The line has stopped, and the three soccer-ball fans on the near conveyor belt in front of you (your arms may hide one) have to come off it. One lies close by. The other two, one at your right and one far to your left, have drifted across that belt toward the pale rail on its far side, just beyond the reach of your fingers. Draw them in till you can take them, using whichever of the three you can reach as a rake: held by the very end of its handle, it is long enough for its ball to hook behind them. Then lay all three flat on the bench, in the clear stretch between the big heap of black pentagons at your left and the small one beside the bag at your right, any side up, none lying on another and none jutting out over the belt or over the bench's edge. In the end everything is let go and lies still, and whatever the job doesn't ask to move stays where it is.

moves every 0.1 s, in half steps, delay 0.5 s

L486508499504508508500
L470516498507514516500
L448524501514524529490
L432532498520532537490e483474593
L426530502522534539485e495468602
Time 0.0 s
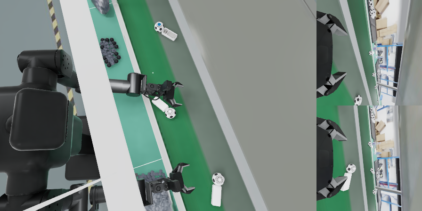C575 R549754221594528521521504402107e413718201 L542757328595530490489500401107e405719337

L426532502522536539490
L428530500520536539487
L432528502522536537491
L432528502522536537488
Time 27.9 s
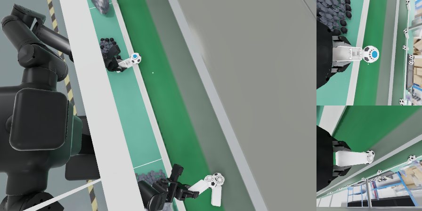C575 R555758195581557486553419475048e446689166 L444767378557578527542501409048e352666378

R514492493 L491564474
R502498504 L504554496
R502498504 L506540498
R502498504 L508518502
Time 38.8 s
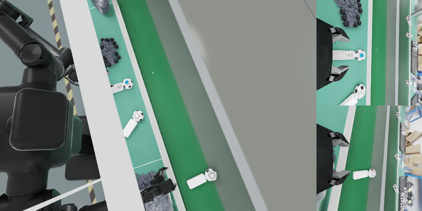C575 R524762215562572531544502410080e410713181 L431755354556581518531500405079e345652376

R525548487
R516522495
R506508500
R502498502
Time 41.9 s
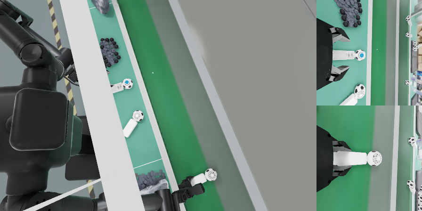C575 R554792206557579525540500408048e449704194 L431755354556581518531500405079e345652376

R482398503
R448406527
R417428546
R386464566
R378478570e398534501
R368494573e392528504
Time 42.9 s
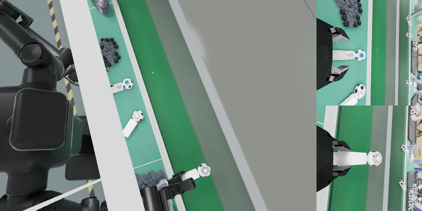C575 R533767219557579524539500408048e424713188 L431755354556581518531500405079e345652376

R355518550
R355518548
R353520548e385458486
R359524547502500504490e399450481
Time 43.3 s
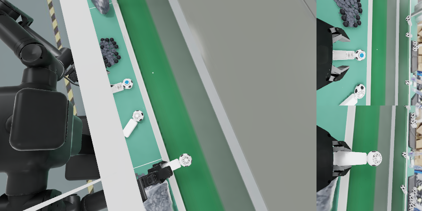C575 R507767231557578524539499408048e402716190 L431755354556581518531500405079e345652376

R363530545
R406548531
R445568517
R480560503
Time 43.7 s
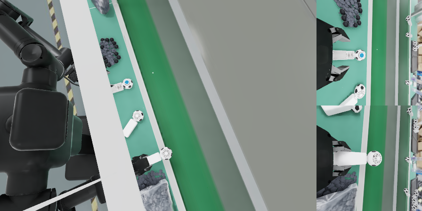C575 R481769240558578524539499408048e379711191 L431755354556581518531500405079e345652376

R490544501
R500520502e513504487
R502506502e511502487
R504498502
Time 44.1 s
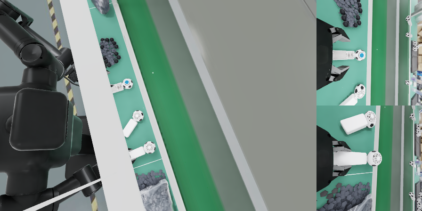C575 R463777246557579524539501408048e366705189 L431755354556581518531500405079e345652376

hold
hold
hold
hold
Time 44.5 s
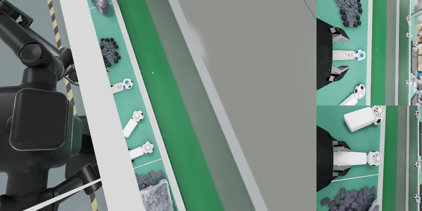C575 R461784246556579524539500408048e367705188 L431755354556581518531500405079e345652376

R500498500500500498533
R500498500500500498533
R496502500500500500528
R498502500500500502510
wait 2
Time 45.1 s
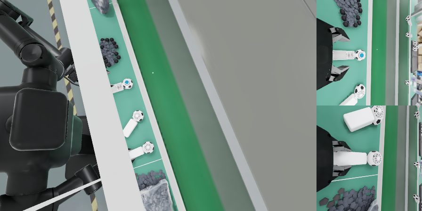C575 R462784246557579524539500408052e368705188 L431755354556581518531500405079e345652376

hold
hold
R496478498
R492460496
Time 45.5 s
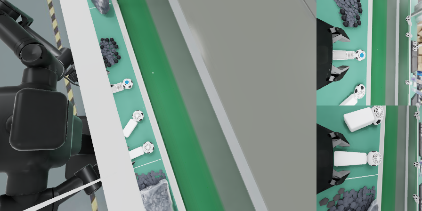C575 R461784246556579524539500408080e368705188 L431755354556581518531500405079e345652376

R489430487
R487410481
R508398464
R525400449
R535420450
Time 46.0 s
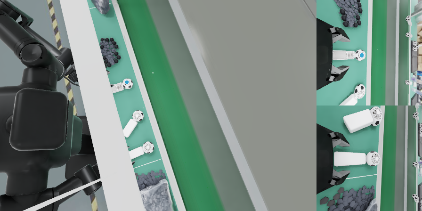C575 R461780246557579525539501408080e366704187 L431755354556581518531500405079e345652376

R532442458
R519472477
R511488491
Re504498492
